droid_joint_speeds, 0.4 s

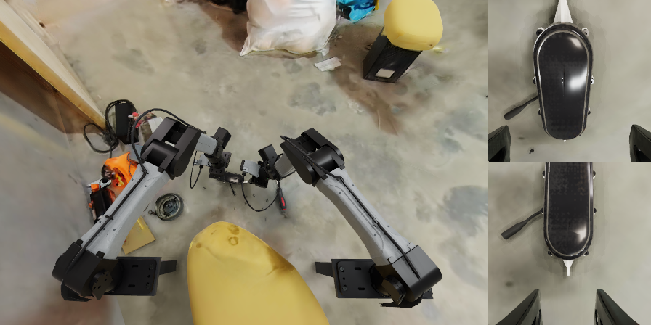R joints 29 185 102 16 -25 -44, 361 -22 80, 9 54 -84, 98 -19 -1, 37. L joints -25 184 116 -20 9 -103, 391 100 91, -3 -16 -99, 98 -20 1, 79. Camera 50 2 997, 39 1 -92, 1 -100 0

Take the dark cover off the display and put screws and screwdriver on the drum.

[0.00, 0.02, 0.04, -0.01, 0.00, 0.00, 0.62, 0.00, 0.01, 0.02, -0.01, 0.00, 0.00, 0.20]
